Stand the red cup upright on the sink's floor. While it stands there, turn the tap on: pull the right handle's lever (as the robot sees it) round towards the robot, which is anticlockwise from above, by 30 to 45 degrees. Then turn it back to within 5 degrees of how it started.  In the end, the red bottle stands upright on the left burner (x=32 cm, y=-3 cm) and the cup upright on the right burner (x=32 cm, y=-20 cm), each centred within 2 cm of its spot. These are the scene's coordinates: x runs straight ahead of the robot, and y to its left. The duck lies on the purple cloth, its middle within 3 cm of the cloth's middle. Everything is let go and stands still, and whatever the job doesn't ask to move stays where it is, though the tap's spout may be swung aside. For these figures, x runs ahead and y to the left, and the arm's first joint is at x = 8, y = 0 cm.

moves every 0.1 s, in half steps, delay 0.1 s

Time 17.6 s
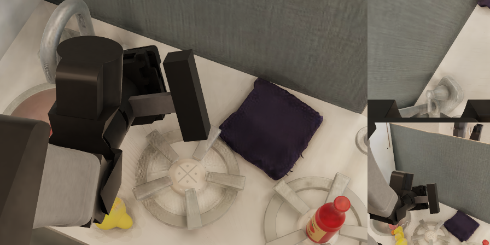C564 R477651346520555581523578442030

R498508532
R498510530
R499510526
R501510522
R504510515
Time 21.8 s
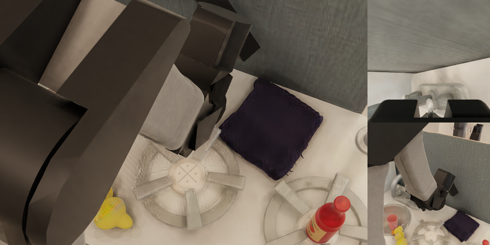C564 R478655349464554576556578471006

R496498498
R494500499499514504494
R492500503499530504494
R493498505501544504494
R493500507499554504494
R495500509497558506494
R495500509497558506494
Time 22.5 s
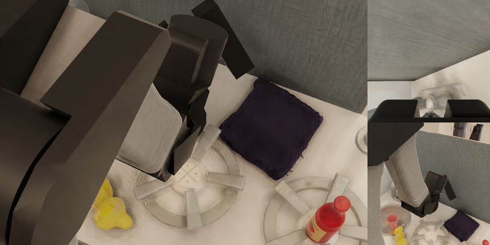C564 R478655350478553582550578463006

R495500509497558506494
R497500510499558506494
R497500510499560506494
R499500510501560506494
R499500508501544504494
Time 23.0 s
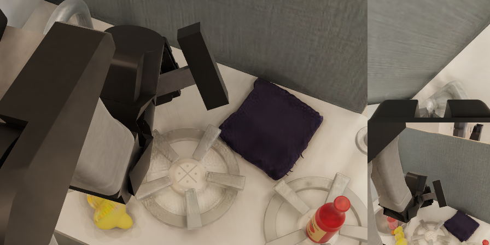C564 R477655351506554584535578448006

R499500504501528504494
R500500502501514504494
R500500500500508502494
R498500500500506502494
R500502500500506502494
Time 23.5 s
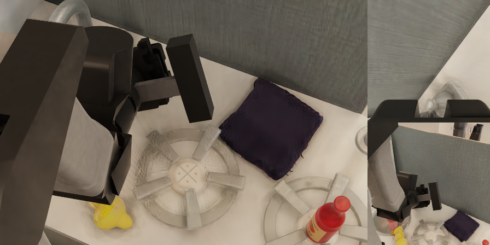C564 R477655352516554583527578444006

hold
hold
hold
hold
hold
